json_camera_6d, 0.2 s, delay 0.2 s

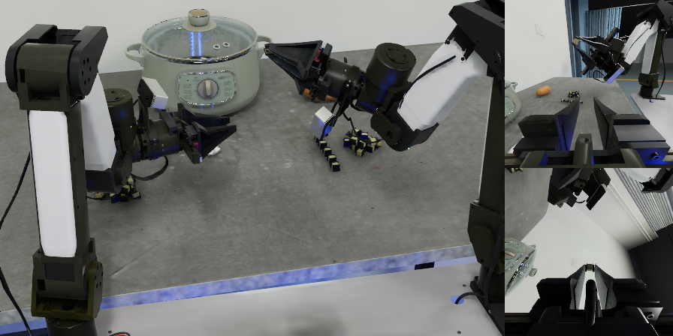R 36 -182 1195, -91 -40 10, 5 -33 -94, 17. L -41 -67 1209, 92 -20 33, 39 50 -78, 25. Camera 748, 0 -85 -53
{"right": {"position": [0.036, -0.182, 1.195], "rotation": [-0.413, 0.854, -0.317, 0.046, -0.328, -0.944], "gripper": 0.017}, "left": {"position": [-0.041, -0.067, 1.209], "rotation": [0.003, -0.843, -0.538, 0.386, 0.498, -0.777], "gripper": 0.025}}

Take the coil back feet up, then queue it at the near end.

{"right": {"position": [0.038, -0.190, 1.193], "rotation": [-0.431, 0.883, 0.185, -0.160, 0.127, -0.979], "gripper": 0.000}, "left": {"position": [-0.041, -0.067, 1.209], "rotation": [0.003, -0.843, -0.538, 0.386, 0.497, -0.777], "gripper": 0.026}}
